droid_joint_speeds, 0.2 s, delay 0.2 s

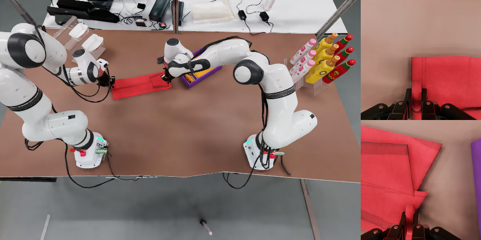R joints 28 57 29 -77 -22 130 31, 464 56 25, -5 12 -99, 47 -87 -13, 12. L joints 13 15 -20 -153 -12 169 -8, 420 472 20, 4 -12 -99, 26 -96 13, 12. Camera -245 -20 1088, 36 -1 -93, 1 -100 1

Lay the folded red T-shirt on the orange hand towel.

[0.27, 0.10, -0.13, 0.48, -0.01, -0.49, 0.08, 0.99, -0.29, -0.12, 0.13, 0.16, 0.50, -0.45, -0.56, 1.00]
